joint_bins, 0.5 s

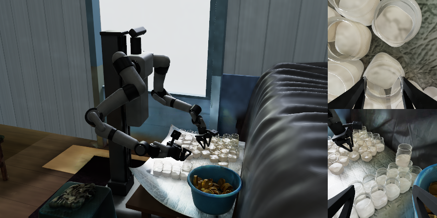R joints 51 47 23 -126 26 -11 -52, 355 -193 233, 56 79 -27, 82 -58 0, 74. L joints 14 29 -14 -109 -5 62 -23, 423 195 74, 27 -15 -95, -48 -88 0, 44. Torso joints 480. Base. Camera 617 -1583 978, -24 91 -34, 97 26 0

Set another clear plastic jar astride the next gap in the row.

128 128 128 128 128 128 128 209 128 140 131 89 137 161 127 108 128 128 128 128
